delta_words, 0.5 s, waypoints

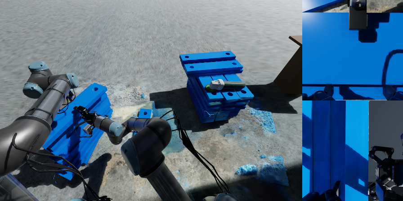R -481 693 566, -89 0 46, 0 -100 0, 65. L -569 696 607, 0 100 0, -46 0 -89, 87. Camera 1117, -2 73 68, 100 2 0

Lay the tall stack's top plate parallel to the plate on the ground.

R down 5 away 1 tipaway 0 close 1 L right 2 up 1 near 1 tipaway 0 open 1
